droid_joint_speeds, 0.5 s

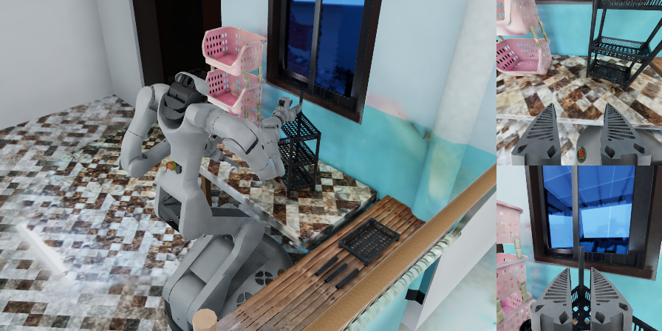R joints -40 -6 -48 -81 27 -10 -29, 619 117 442, 95 29 -6, 29 -96 0, 49. L joints 111 1 -4 -145 -2 59 -2, 256 251 189, 71 0 -70, 0 -100 0, 119. Base. Camera -1032 -1166 1469, 59 58 -56, 70 -71 0

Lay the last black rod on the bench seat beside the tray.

[0.20, 0.18, 0.01, 0.50, 0.00, 0.18, 0.14, 0.58, 0.00, 0.00, 0.00, 0.00, 0.00, 0.00, 0.00, 0.01, 0.000, 0.000, 0.000]
